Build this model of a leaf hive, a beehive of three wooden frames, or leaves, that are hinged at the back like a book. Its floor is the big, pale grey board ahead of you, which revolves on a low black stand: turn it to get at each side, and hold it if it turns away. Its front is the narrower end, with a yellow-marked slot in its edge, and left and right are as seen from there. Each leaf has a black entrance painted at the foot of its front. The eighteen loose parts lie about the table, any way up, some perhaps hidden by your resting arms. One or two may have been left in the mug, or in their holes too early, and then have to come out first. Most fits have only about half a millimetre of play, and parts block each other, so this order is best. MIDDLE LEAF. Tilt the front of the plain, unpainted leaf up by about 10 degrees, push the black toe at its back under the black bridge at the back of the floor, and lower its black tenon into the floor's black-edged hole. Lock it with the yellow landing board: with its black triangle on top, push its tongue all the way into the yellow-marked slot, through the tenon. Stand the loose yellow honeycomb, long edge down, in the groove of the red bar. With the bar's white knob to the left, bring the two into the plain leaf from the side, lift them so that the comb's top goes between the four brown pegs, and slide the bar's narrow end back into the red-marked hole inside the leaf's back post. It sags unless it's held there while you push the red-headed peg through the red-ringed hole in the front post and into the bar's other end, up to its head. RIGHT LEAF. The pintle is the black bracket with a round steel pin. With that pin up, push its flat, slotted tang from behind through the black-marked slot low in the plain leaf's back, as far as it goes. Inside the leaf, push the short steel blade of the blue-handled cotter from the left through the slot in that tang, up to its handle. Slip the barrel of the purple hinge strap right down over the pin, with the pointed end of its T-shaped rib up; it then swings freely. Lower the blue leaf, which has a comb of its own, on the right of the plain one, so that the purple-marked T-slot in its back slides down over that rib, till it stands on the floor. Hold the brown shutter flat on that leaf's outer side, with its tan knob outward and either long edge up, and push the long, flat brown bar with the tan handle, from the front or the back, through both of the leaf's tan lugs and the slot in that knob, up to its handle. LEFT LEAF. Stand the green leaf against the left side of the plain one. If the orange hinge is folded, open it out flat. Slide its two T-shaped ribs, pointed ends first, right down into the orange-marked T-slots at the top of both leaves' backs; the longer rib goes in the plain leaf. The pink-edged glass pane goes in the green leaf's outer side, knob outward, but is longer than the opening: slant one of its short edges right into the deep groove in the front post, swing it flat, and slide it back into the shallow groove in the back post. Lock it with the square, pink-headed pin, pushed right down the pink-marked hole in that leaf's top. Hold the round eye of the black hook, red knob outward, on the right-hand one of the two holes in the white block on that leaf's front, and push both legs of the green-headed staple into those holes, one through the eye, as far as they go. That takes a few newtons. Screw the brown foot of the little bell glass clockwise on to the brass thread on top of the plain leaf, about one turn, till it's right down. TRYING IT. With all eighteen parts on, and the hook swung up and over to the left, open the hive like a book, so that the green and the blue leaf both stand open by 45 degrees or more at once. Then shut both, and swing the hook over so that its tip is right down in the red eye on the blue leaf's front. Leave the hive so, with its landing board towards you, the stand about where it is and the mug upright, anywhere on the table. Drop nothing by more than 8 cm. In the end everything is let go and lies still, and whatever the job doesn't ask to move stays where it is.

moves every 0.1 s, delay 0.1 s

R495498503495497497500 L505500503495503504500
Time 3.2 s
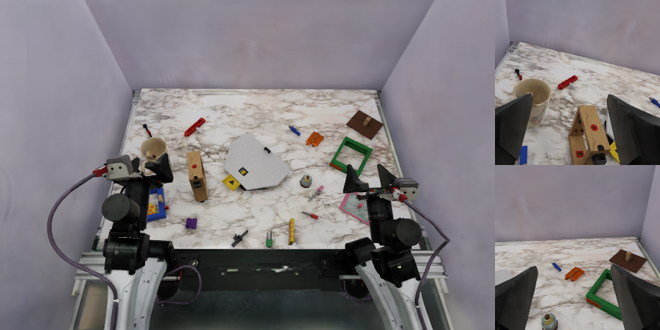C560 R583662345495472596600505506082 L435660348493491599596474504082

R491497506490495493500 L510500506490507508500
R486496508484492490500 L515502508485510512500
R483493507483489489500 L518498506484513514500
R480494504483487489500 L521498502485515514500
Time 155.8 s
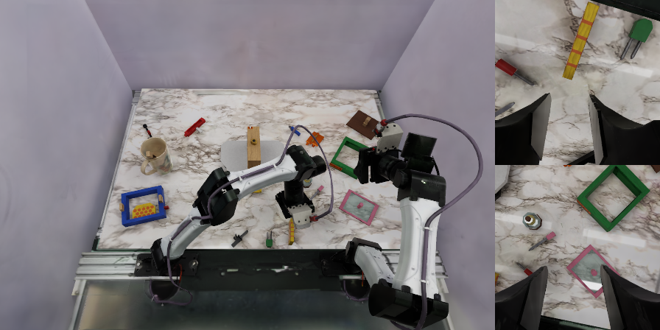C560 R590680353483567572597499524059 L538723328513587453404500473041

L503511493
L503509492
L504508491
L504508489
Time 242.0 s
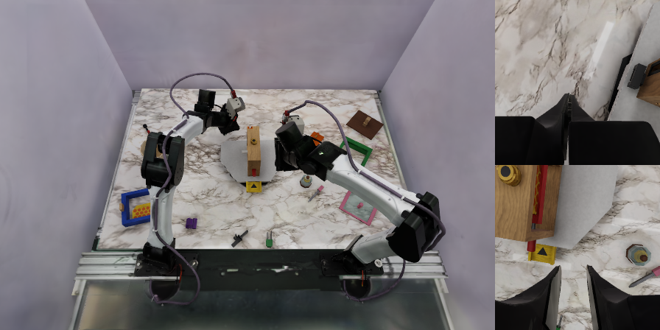C560 R532693367478574563597511521029 L494725421577552537543500410000

R544492491496492498500 L503520500501497502500
R546496489495492497500 L503512502502497502500
R544499487495492497500 L504505504502497502500
R544501484495492497500 L504503504502497501500
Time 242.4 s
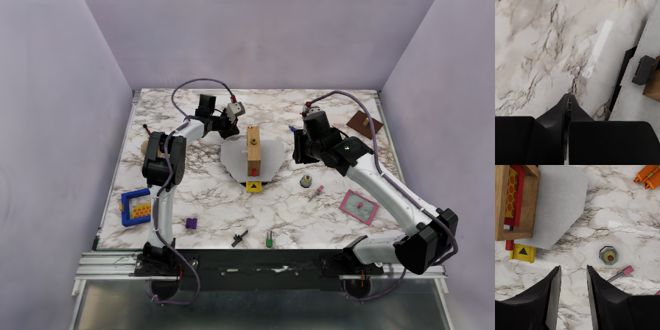C560 R547688369477573565597510523029 L493729420577552537544500410000

R543502481495492497500 L504504502501498502500
R541502479496492498500 L504504502501498502500
R540502477497493498500 L503504501
R539502476497493499500 L502504501
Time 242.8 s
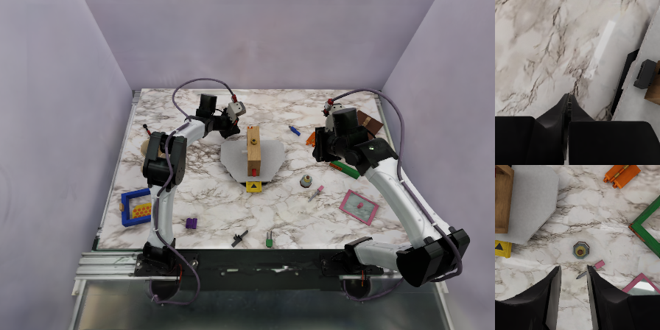C560 R562684369479572566597507522029 L495729421576552538545501410000

R537503476497494499500 L499504501
R536503473498494499500 L498503500
R533504471499493499500 L498502500
R529504470499493499500
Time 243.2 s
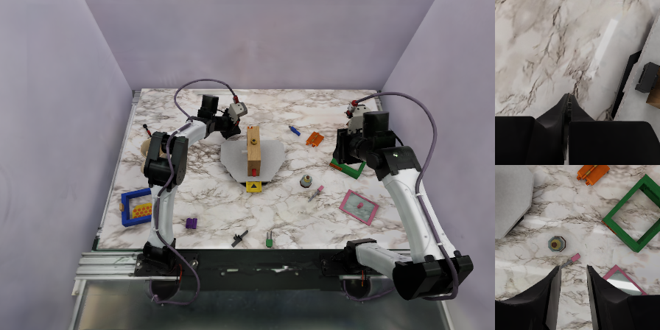C560 R577682365483570569598504520029 L495730421575553539545501411000

R517505475498492500500
R509507477498492500500
R505510478497492501500
R506510478497494501500
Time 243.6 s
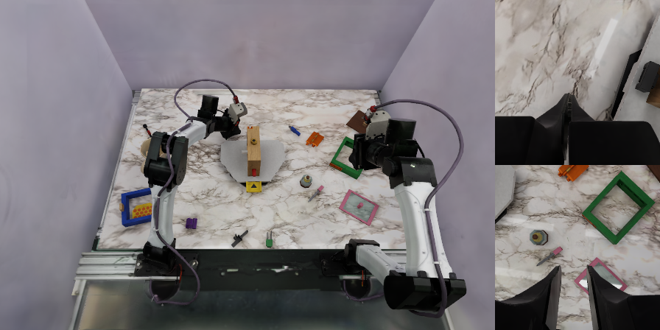C560 R585680361484568572598500522029 L495730421575553539546501411000

R506508479498495501500
R502508481498494502500
R499509483497494502500
R498510484497494503500
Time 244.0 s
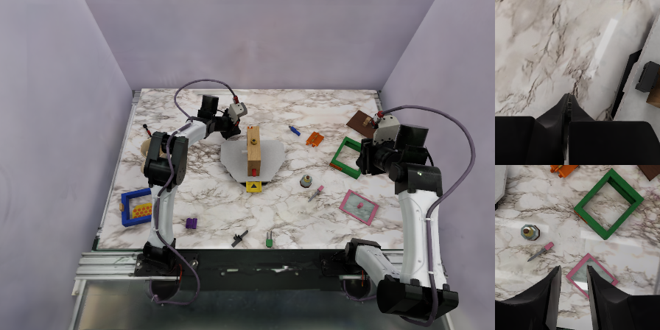C560 R590678358487566574598496521029 L495730421575553539546501411000

R496510485497495503500
R497510485497495504500
R496509486497495504500
R494510489496495504500
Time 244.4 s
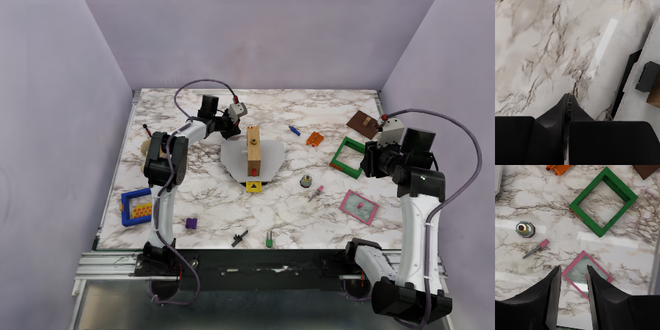C560 R592678356488565575598495521029 L495730421575553539546501411000

R491511490496495504500
R489511491496495505500
R489511491496495505500
R489511492496495505500
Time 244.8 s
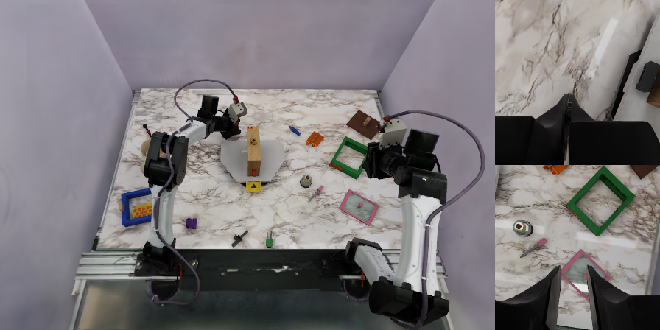C560 R593678356488565575598494521029 L495730421575553539546501411000

R489511492496495505500
R491509493496496505500
R494505495497498503500
R497502497
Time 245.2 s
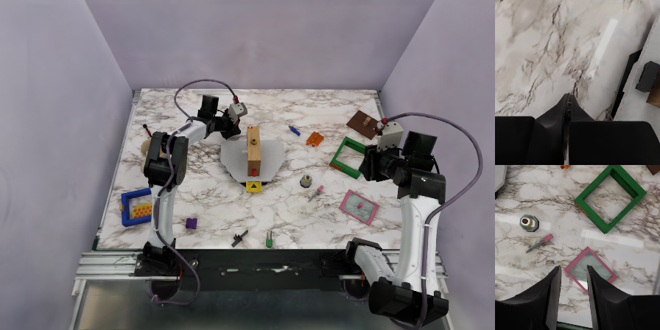C560 R590681354482567572597499525029 L495730421575553539546501411000

R498501499
hold
hold
hold
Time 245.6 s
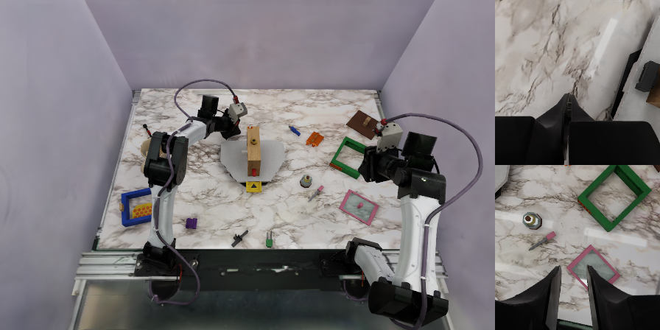C560 R590681353482567572597500525029 L495731421575553539545501411000

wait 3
L501498493
L501498486
L492499475501496499500
R502499500 L484497467501492499500
L478488463503487499500
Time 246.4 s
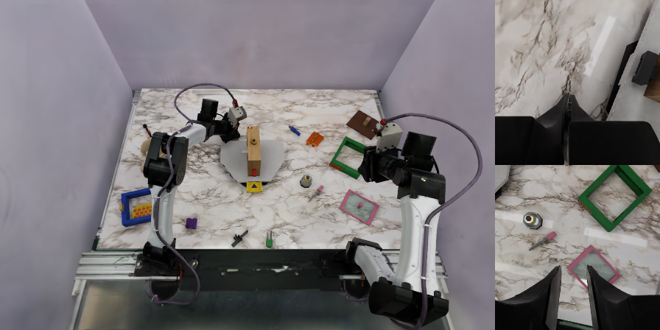C560 R590681353482567572597500525029 L493733416575553540547501412000

L476491459500483500500
L476497457499481500500
L476503454497480500500
L481507450495479500500
